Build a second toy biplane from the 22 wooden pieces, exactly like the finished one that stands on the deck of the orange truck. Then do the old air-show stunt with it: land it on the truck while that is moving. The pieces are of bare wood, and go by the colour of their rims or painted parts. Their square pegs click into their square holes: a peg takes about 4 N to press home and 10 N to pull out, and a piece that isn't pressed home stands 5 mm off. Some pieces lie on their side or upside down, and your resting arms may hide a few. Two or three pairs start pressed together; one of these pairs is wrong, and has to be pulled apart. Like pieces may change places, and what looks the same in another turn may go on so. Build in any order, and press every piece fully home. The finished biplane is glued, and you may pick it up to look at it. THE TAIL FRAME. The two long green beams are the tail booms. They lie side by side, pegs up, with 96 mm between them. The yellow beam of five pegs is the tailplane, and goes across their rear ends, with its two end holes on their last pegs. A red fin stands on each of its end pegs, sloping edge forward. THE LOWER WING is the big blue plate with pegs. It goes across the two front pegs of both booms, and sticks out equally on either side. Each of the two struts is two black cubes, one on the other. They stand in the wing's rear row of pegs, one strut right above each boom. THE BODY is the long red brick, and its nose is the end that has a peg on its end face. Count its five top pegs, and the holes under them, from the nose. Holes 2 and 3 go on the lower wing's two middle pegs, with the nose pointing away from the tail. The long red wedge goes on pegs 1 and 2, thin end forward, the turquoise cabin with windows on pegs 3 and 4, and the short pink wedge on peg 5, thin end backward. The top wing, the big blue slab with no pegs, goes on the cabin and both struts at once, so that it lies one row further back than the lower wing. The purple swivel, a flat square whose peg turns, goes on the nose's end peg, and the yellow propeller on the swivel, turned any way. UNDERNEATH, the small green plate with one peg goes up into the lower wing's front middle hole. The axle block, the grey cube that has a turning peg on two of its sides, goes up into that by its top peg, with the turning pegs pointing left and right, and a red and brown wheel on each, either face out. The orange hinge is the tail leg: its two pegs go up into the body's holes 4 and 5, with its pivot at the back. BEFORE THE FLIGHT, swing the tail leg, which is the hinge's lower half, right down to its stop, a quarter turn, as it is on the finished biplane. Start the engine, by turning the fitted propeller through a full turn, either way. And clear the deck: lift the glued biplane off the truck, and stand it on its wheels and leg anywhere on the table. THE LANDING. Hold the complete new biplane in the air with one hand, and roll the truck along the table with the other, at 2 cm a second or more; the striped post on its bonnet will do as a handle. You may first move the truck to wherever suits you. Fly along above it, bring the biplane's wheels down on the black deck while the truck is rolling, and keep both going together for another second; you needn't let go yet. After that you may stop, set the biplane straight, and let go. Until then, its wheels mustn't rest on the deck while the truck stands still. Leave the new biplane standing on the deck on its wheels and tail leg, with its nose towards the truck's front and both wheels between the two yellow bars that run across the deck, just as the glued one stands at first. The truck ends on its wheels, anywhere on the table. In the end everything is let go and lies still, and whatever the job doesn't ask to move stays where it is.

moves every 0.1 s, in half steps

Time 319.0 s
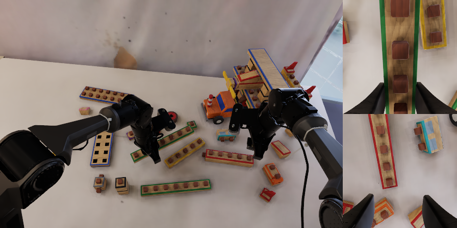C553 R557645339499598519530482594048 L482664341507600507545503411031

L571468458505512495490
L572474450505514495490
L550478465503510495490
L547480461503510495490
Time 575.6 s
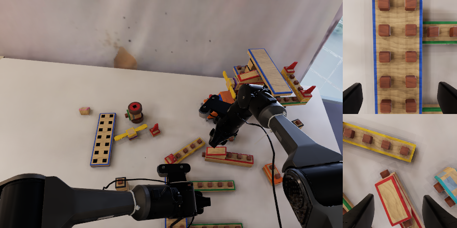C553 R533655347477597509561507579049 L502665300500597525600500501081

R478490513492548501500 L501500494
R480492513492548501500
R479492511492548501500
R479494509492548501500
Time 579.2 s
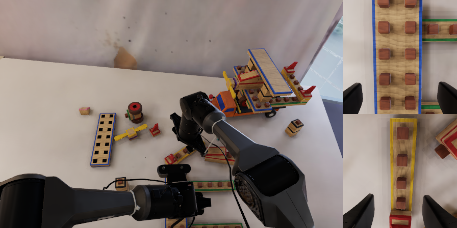C553 R509666347495600506558508419049 L502665299500597524600500502081

R502508500
R502504500
hold
hold
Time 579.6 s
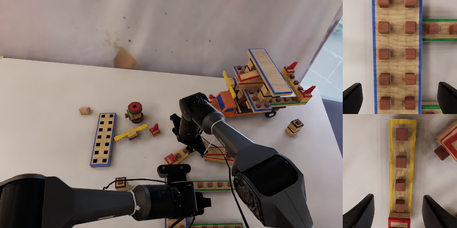C553 R509666347496600506559507419049 L502665299500597524600500502081

hold
R502516500496500499500
R502534502491500495500
R502530502494500497500
R500526502495500497500
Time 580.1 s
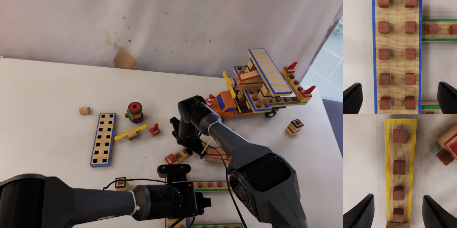C553 R510672347498600503559504419049 L502665299500597524600500502081

R500520502495500497500
R499520504
R498516502
R498512502
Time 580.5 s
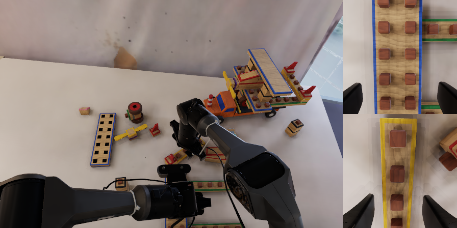C553 R510675347499600501559501419049 L502665299500597524600500502081

R499512504500500500500
R499514504
R499516504
R499512504500500500500
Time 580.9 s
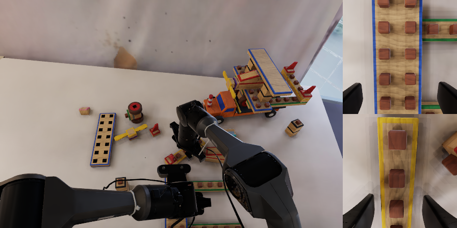C553 R510678347500600500559500419049 L502665299500597524600500502081

R498506502
hold
hold
R498498502
R498498502
R498498502
hold
R498498502
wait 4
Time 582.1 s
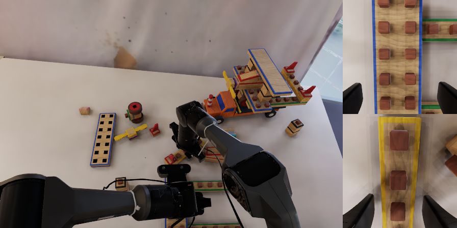C553 R510679347500600500559500419049 L502665299500597524600500502081

hold
R500500500500500500460 L500498500500500500460
R500500500500500500460 L500498500500500500460
R500500500500500500465 L500500500500500500461
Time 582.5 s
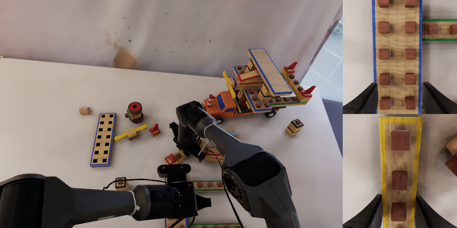C553 R510679347500600500559500419031 L502665299500597524600500502047

R502500500500500500470 L500500500500500500481
R522496499500500500469 L500500500500500500493
R542492496500500500469
R544468510506500503490
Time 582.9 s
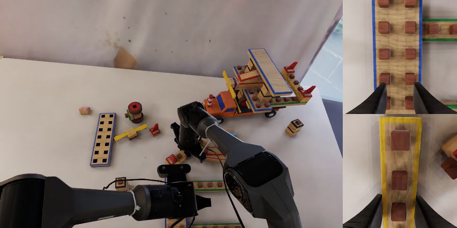C553 R512679347500600500558501419031 L502665299500597524600500502028

R542442527515500506490
R522422541521498509490 L493496507498504500500
R503412548526496511490 L486494512496508501500
R492414545526496511490 L480492517494512499500
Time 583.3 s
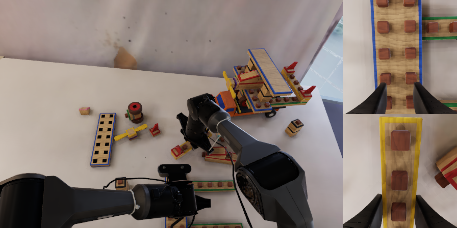C553 R514669352496599509558510419031 L501665299500597523600501499028

R500408530525486507490 L467484527492518497500
R512402514525476505490 L458480532491526495500
R517422506520478501490 L467482527493522495500
R530440486516472498490 L461478527493528493500
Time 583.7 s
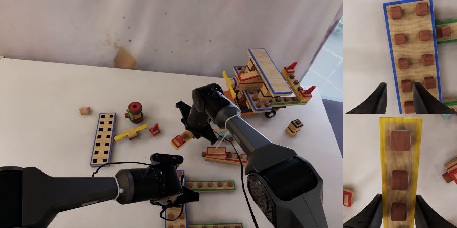C553 R514657355492598520565520426031 L495663303501598517599501488028

R540454466511466492490 L452474533493534491500
R550464449509458489490 L447470540494542487500
R552466440507456489490 L450470545496546484500
R554476436506454487490 L463474552502546482500
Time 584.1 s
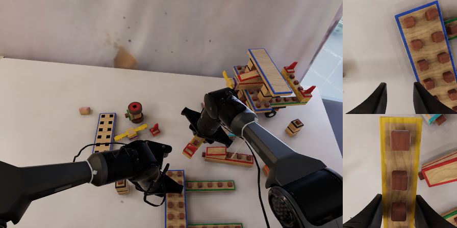C553 R521651346492597521581519444031 L486658309510599510594493466028

R553484432504454487490 L474476558505544479500
R536490453505468491490 L486484542506530485500
R536496453503470492490 L493484551508528485500
R539498444503468492490 L495486563512528484500
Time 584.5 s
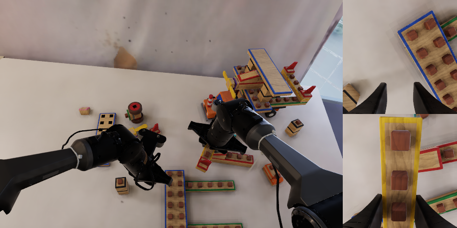C553 R527650336493598519591514461031 L483656316520598507585486449028

R536498453503472492490 L496486559512526486500
R536502451501472494490 L500488573516524486500
R535506447501472494490 L501490583516524486500
R535506445501470492490 L502492587518524485500
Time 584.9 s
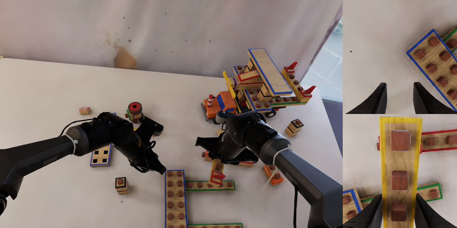C553 R533651326495598517596510475031 L483655326528595509575484436028

R534510441499472492490 L500494591520522487500
R532514441499472494490 L499496593521520489500
R536518439497470494490 L497498599521520491500
R527512458499478496490 L498498573517514492500
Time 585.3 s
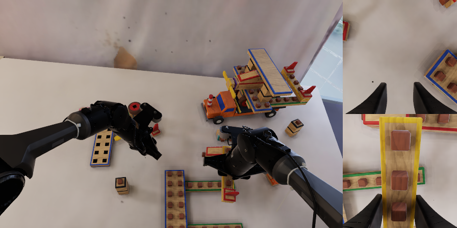C553 R538654316496599514599505490031 L483655339535593513565486426028

R522518457497482496490 L492498574517512494500
R523524450493484495490 L489498580519512493500
R528532440491480495490 L483500595523514493500
R522524455494486497490 L486498573520510495500
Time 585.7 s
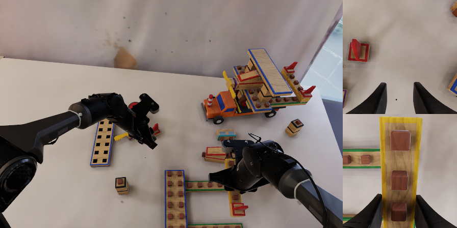C553 R541658309498600509600503498031 L481656349539591516559489420028

R517528465492490497490 L485500565518510496500
R511530474492496497490 L486500560516508496500
R511534474490498497490 L484502563518508496500
R511536474490500497490 L484500557516504498500
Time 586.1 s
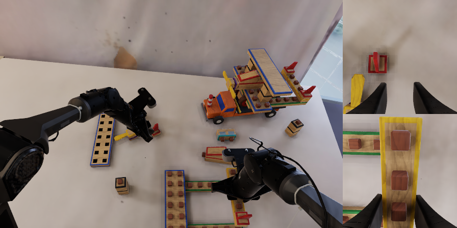C553 R543662304499600505600501502031 L480657358542589520553494416028

R509528481492500497490 L488498544512502498500
R506526487494500499490 L493502535510500499500
R503524492 L496504531508500497500
R503526494 L498506529508498497500
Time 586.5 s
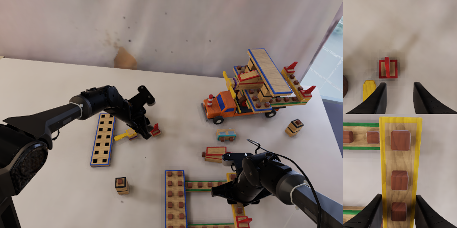C553 R544666302500600501600500502031 L479659362542588522551497414028

R503524494 L498506527508498497500
R503524494 L498506527508498499500
R501524494 L496506527506498499500
R501520494 L495504525506498499500
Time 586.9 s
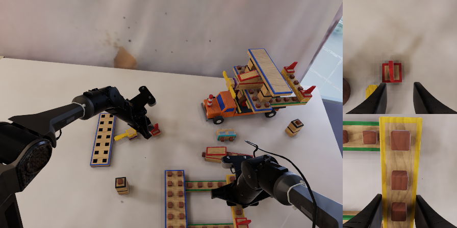C553 R544669302500600501600500502031 L479661364543587523550498413028

R501514494 L495500521506496497500
R501510494 L494496517506496497500
R501506494 L496494515504496497500
R503506494 L494494513
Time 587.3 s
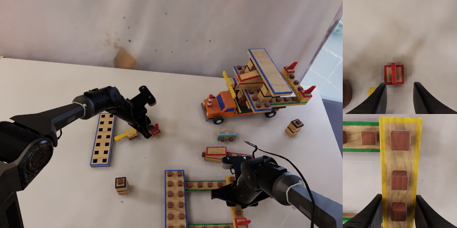C553 R544670302500600501600500502031 L479661365543587524550499413028

R503506494 L494496513
R503506494 L495496511
R501504494 L497496506
R500502498 L501498504
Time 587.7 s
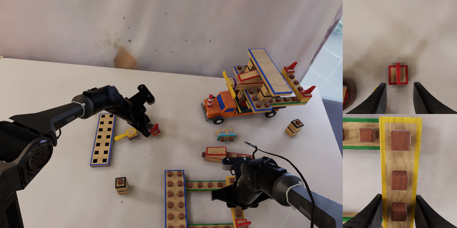C553 R544670301500600501600500502031 L479661366543587525551499414028

hold
hold
hold
hold
R500502500 L508516503
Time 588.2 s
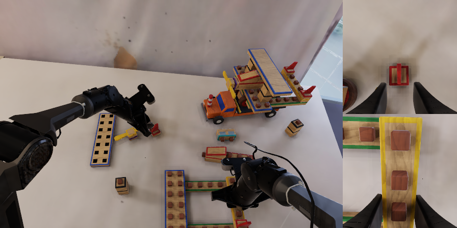C553 R544670301500600501600500503031 L479661367543586526551500414028

R502506500498502502490 L519530507
R502506500 L517526506
R502506500 L519528505
R500504500 L521526505
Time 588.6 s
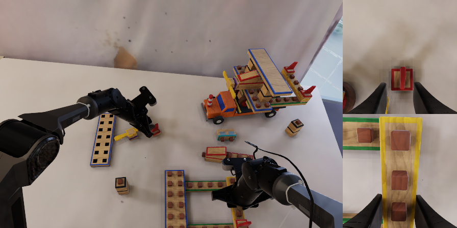C553 R545671301500600500600500502031 L480666369543587526553499415028

R500504500 L523526505
L518518502
L516516500
R500502498 L516512500
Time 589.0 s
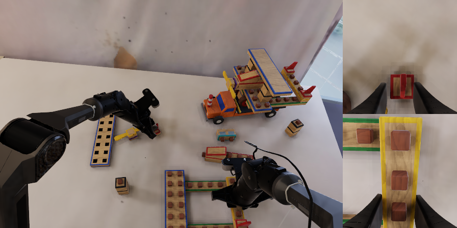C553 R544672301500600500600500502031 L482669370543587526553499415028

R500504498 L516514502
R500504498 L516514502
L514512500
R500504500 L512508496
